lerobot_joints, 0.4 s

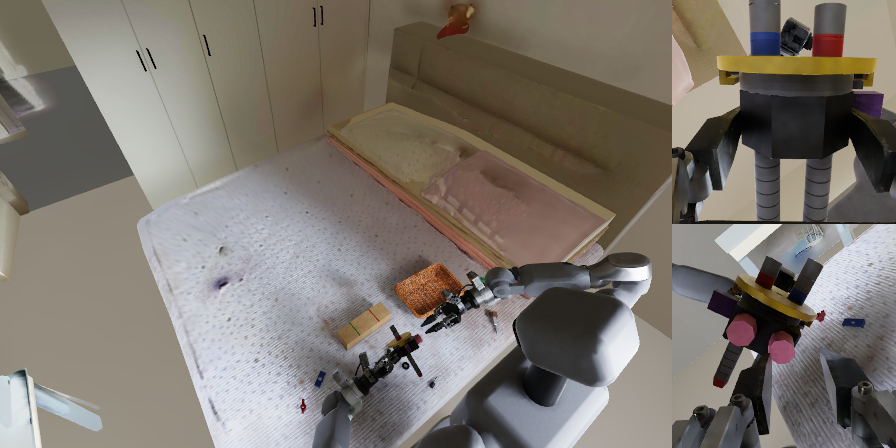R joints 12 2 -68 127 84 -14 -29, 324 -62 377, 19 90 -40, 84 -36 -41, 35. L joints 18 -38 61 -84 -107 8 80, 322 42 350, -4 -90 43, -43 41 81, 64. Camera 41 520 1495, 56 -40 -73, -58 -81 0
{"right_j1.pos": 12.4, "right_j2.pos": 1.8, "right_j3.pos": -67.6, "right_j4.pos": 127.4, "right_j5.pos": 83.6, "right_j6.pos": -13.6, "right_j7.pos": -29.1, "right_grip.pos": 40, "left_j1.pos": 18.0, "left_j2.pos": -37.9, "left_j3.pos": 61.2, "left_j4.pos": -84.1, "left_j5.pos": -107.2, "left_j6.pos": 8.2, "left_j7.pos": 79.7, "left_grip.pos": 73}

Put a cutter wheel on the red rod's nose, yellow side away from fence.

{"right_j1.pos": 16.4, "right_j2.pos": 7.1, "right_j3.pos": -64.5, "right_j4.pos": 118.9, "right_j5.pos": 81.1, "right_j6.pos": -23.3, "right_j7.pos": -32.0, "right_grip.pos": 54, "left_j1.pos": 16.6, "left_j2.pos": -37.5, "left_j3.pos": 56.8, "left_j4.pos": -86.5, "left_j5.pos": -100.7, "left_j6.pos": 6.5, "left_j7.pos": 72.3, "left_grip.pos": 50}
